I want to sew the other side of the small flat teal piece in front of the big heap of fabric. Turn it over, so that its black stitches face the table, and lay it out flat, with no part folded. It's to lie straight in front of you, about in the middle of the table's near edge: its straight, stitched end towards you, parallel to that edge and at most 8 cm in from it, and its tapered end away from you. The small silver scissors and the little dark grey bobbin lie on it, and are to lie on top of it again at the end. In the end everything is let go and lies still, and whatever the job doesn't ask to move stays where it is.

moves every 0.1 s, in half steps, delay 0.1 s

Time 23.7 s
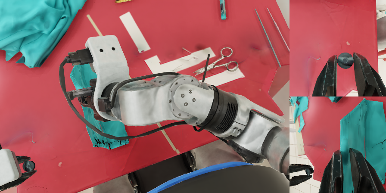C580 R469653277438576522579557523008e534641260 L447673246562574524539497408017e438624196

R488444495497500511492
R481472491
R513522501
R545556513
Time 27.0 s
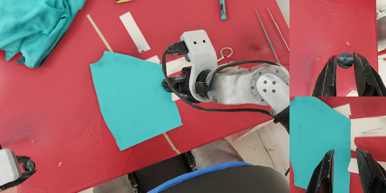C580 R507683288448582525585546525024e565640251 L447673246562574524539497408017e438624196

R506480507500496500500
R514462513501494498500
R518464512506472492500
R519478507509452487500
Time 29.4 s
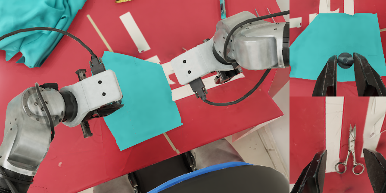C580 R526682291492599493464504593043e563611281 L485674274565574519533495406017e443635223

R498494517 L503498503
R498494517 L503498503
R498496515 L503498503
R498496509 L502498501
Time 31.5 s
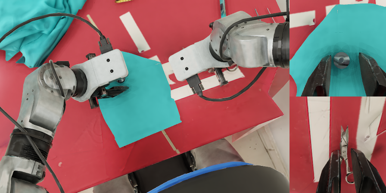C580 R525688295491600496464501593008e561614281 L486687287564574519532497405031e451638235

R507506494499500498495
R507506494498500499495
R507506494498500499495
R507506496499502498505 L498484499
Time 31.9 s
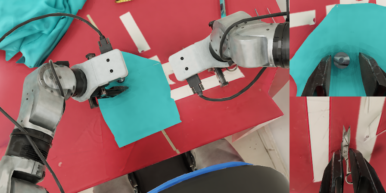C580 R525688295491600496464501593008e561614281 L486687287564574519532497405031e450638235

R507506494 L495468497
R505506495 L477448492502500499505
R505506495 L463438485501500498505
R507506494 L474456488
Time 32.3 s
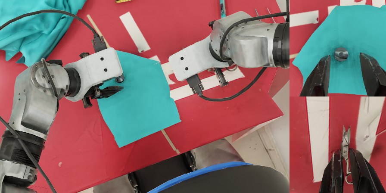C580 R525688295491600496464501593008e561614281 L480680285562576520533498406036e447636233

R505506495 L496478493
R505506495 L506494498
R505506495 L502496499
R505506495
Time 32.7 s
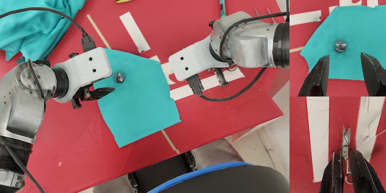C580 R525688295491600496464501593008e561614281 L480678285563575520532497405036e445635231

R505506495
R505506495
R507506494
R505506495
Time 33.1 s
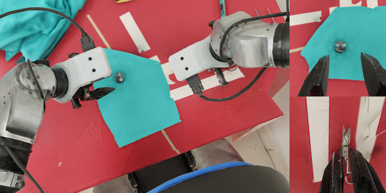C580 R525688295491600496464500593008e561614281 L480678284564574520533497406036e444634229

R505496495 L482492486500498500500
R507486494 L462486473502496499500
R497464488 L429472453501492498512
R484448486 L412458441505490495512
R442456462 L402450435505490495515
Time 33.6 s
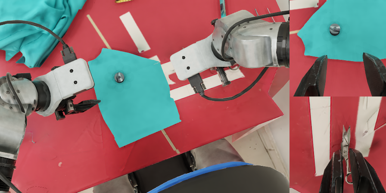C580 R525683295492600497464500593008e559613282 L468675276563575522538495408047e440631222

R407474440496506501500 L404444436507490494509
R388488428498508499500 L421452451509492494509
R393492431499512496500 L436460463509492495505
R394494435501512496500 L461476486506494498500
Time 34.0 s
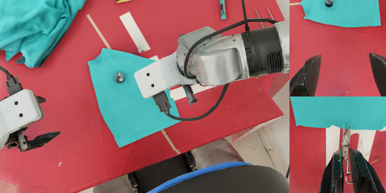C580 R505680282490599495465501594008e547617282 L454668265564572527542496410060e435625211

R395496439501514496500 L478488495
R425520460501512496500 L490496503
R452544475501510496500 L492498502
R482548494501506498500 L492498502
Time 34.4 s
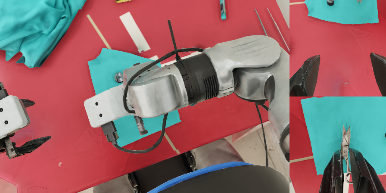C580 R490683274492600495471502596008e531624278 L452667264563572528543497410060e434624209

R493540498 L494498502
R500522500502500499514 L494500502
R499512496500498500512 Le496490501
R500506494500498500507 Le496490501
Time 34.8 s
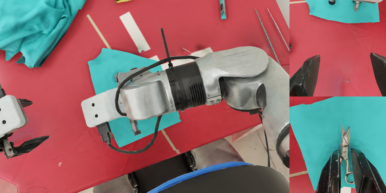C580 R488687274492600497473501596018e529626276 L451666265563572529544497410060e434623209

R502504491
R502504491 L504502499
R502504491
R502490491
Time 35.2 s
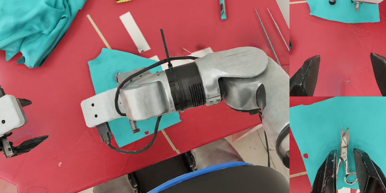C580 R488687274492600497473500596018e529626276 L451667265563572529544497410060e434622209

R502476491
R504446491496498501513
R505424497495498505513
R534398510490500525525
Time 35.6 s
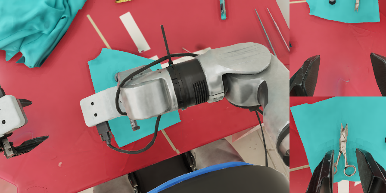C580 R490678276489599497473500596035e537622279 L451667265563572528544497410060e434622209

R561382521483502544519
R561390519484500548520
R535406501483492546512
R508444490489490530506
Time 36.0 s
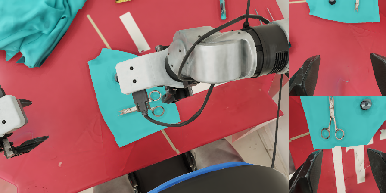C580 R502661282467594492477501597058e553616283 L451667265563572528544497410060e434622209

R495472489494494516500
R488490485496494507500
R495498491
R498498492
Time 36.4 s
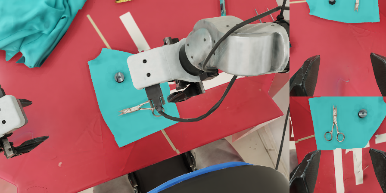C580 R501659281462592490475501597059e558613282 L451667265563572528544497410060e434622209

R500500494
R501500496
hold
hold
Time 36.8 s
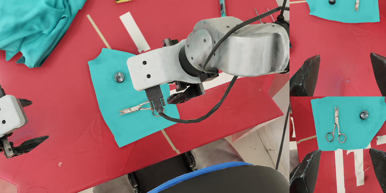C580 R501659280462592489475502597059e558614282 L451667265563572528544497410060e434622209

hold
hold
hold
hold
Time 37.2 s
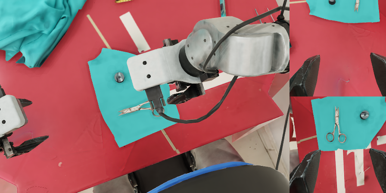C580 R501659280462592489475502597059e558613282 L451667265563572528544497410060e434622209

hold
hold
hold
hold
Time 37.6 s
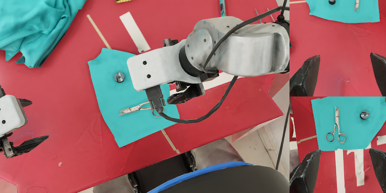C580 R501659280462592489475502597059e558613282 L451667265563572528544497410060e434622209

hold
hold
hold
hold
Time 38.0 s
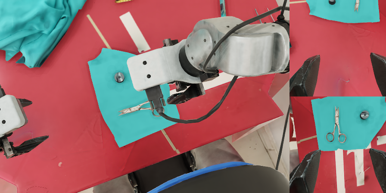C580 R501659280462592489475502597059e558613282 L451667265563572528544497410060e434622209

done
